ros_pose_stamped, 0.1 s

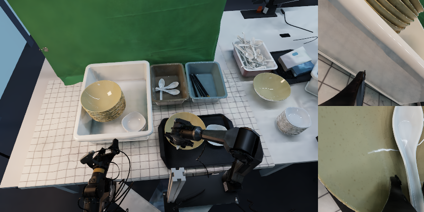R 190 -74 73, 14 -10 -99, -48 -88 2, 34. L 175 275 138, 94 -12 -31, 12 -74 66, 100. Camera -159 42 990, 54 -3 -84, -7 -100 -2
right_pose: {position: {x: 0.1901, y: -0.0742, z: 0.0734}, orientation: {x: 0.966, y: -0.244, z: 0.081, w: 0.030}}
right_gripper: {position: 0.0337}
left_pose: {position: {x: 0.1748, y: 0.2747, z: 0.1381}, orientation: {x: 0.767, y: 0.255, z: 0.531, w: 0.256}}
left_gripper: {position: 0.0998}

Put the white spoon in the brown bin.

right_pose: {position: {x: 0.1911, y: -0.0764, z: 0.0702}, orientation: {x: 0.965, y: -0.246, z: 0.084, w: 0.029}}
right_gripper: {position: 0.0342}
left_pose: {position: {x: 0.1749, y: 0.2747, z: 0.1382}, orientation: {x: 0.767, y: 0.255, z: 0.531, w: 0.256}}
